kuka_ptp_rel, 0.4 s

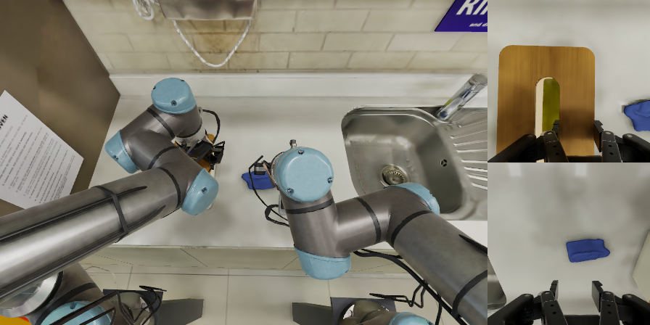R joints 108 -105 139 -150 -99 17, 373 -85 173, 47 -1 -88, 1 100 0, 50. L joints 51 -88 126 -130 -90 -220, 418 133 95, 3 -3 -100, 1 -100 3, 47. Camera 80 -9 755, 47 3 -88, 3 -100 -2

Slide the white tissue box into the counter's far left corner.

R: GRIP(50.4)
L: PTP_REL {A1 2.73, A2 1.49, A3 -1.81, A4 0.36, A5 0.21, A6 -2.83}
L: GRIP(7.1)
